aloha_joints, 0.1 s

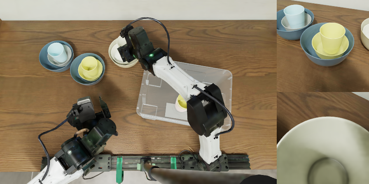R joints 34 121 99 -18 0 -2, 494 83 169, 63 44 -65, 58 -82 1, 73. L joints -50 33 31 -42 -57 -40, 215 222 218, 89 28 -37, 30 -95 0, 93. Camera 25 40 904, 32 -1 -95, 0 -100 1
[-0.868, 0.571, 0.547, -0.741, -1.003, -0.702, 1.00, 0.599, 2.115, 1.733, -0.308, -0.006, -0.041, 0.79]

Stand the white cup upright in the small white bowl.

[-0.868, 0.571, 0.547, -0.741, -1.003, -0.702, 1.00, 0.610, 2.130, 1.735, -0.308, 0.008, -0.026, 0.62]
